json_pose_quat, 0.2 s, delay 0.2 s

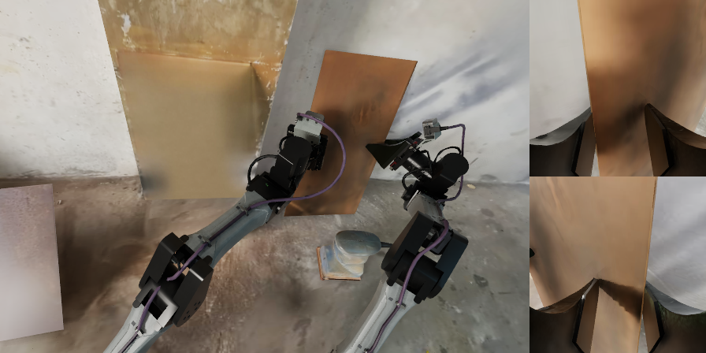R 534 -470 237, 82 57 10, 57 -79 -22, 42. L 532 -283 243, 83 -56 1, -56 -82 14, 46. Camera 3 0 784, 60 -20 -78, -13 -98 15
{"right": {"position": [0.534, -0.470, 0.237], "rotation": [0.298, -0.659, -0.128, -0.679], "gripper": 0.042}, "left": {"position": [0.532, -0.283, 0.243], "rotation": [0.257, 0.684, -0.159, 0.664], "gripper": 0.046}}

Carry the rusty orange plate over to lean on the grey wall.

{"right": {"position": [0.535, -0.472, 0.224], "rotation": [0.289, -0.658, -0.095, -0.689], "gripper": 0.070}, "left": {"position": [0.516, -0.269, 0.219], "rotation": [0.230, 0.700, -0.166, 0.655], "gripper": 0.065}}
